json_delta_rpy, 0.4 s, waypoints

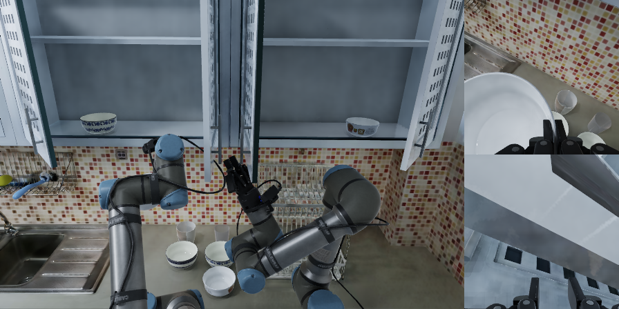R 187 8 652, 28 47 84, 85 -52 0, 31. L 239 248 558, 72 25 -65, 47 -87 17, 6. Camera -774 10 1057, 93 -1 -37, -1 -100 0

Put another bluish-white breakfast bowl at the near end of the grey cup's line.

{"right": {"position": {"x": -0.1, "y": 0.0, "z": 0.0}, "grip": 0.36}, "left": {"position": {"x": 137.5, "y": 0.5, "z": -194.6}, "rotation": {"roll": -3.0, "pitch": 17.0, "yaw": 13.4}, "grip": 0.00}}
